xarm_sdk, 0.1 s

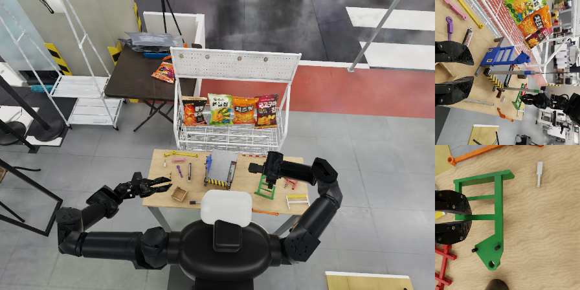R 419 -299 65, 1 -17 -99, 95 -29 6, 10. L 369 273 190, 38 -82 -42, -91 -42 0, 24. Camera -125 42 1408, 52 -1 -85, 2 -100 3
right.set_servo_cartesian([419.4, -299.4, 65.1, 176.3, 9.0, 72.4])
right.set_gripper_position(91)
left.set_servo_cartesian([369.0, 273.3, 190.4, -179.9, -65.3, -65.2])
left.set_gripper_position(217)

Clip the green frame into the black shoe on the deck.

right.set_servo_cartesian([444.0, -283.4, 77.4, 170.5, 4.1, 77.2])
right.set_gripper_position(0)
